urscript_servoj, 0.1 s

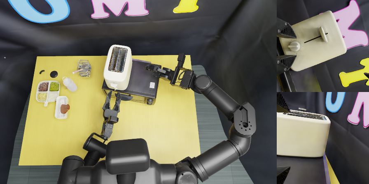R joints 74 -118 -67 -97 -160 28 0, 552 -99 335, 42 80 -42, 4 -48 -88, 108. L joints 20 20 -26 -131 -16 17 17, 448 92 241, 98 -18 2, -16 -92 -37, 39. Camera 74 -44 1365, 32 0 -95, -1 -100 0
servoj([1.2998, -2.0590, -1.1658, -1.6885, -2.7845, 0.4926, 0.0041]) # right
rq_move(0) # right
servoj([0.3525, 0.3420, -0.4520, -2.2825, -0.2826, 0.2935, 0.2964]) # left
rq_move(164) # left

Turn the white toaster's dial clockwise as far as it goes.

rq_move(1) # right
servoj([0.3276, 0.3397, -0.4581, -2.2680, -0.2774, 0.3009, 0.2959]) # left
rq_move(166) # left
